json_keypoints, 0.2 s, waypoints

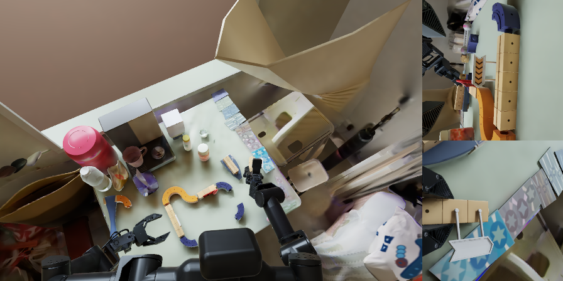R 547 -188 30, 64 -7 -76, -11 -99 -1, 33. L 228 262 142, 43 -79 -44, 87 49 -2, 86. Camera 64 28 1450, 42 1 -91, 0 -100 -1
{"right": {"points": [469.5, -180.4, 121.8, 549.4, -161.7, 30.3, 543.7, -214.6, 29.9]}, "left": {"points": [176.5, 356.4, 194.9, 274.1, 287.6, 140.7, 181.8, 236.0, 143.1]}}

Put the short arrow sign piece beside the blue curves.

{"right": {"points": [469.7, -180.3, 153.4, 548.1, -178.4, 62.0, 545.9, -198.3, 61.9]}, "left": {"points": [176.4, 356.3, 194.9, 274.3, 287.6, 140.8, 181.3, 235.9, 143.1]}}
